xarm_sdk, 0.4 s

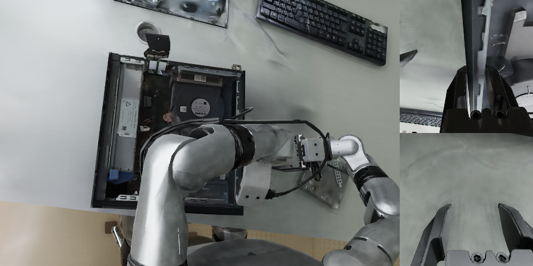R 231 -205 34, 0 74 -68, 100 4 4, 52. L 240 -79 108, 13 -11 -98, 11 99 -9, 19. Camera 152 200 700, 19 -31 -93, -6 -95 30
right.set_servo_cartesian([230.9, -205.3, 33.6, 176.3, -47.3, 94.9])
right.set_gripper_position(522)
left.set_servo_cartesian([240.0, -78.8, 108.0, -174.5, 8.3, 174.5])
left.set_gripper_position(191)

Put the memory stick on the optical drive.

right.set_servo_cartesian([250.4, -159.2, 31.5, 176.2, -64.7, 85.7])
left.set_servo_cartesian([242.3, -71.8, 126.7, -170.2, 9.0, 175.3])
left.set_gripper_position(0)
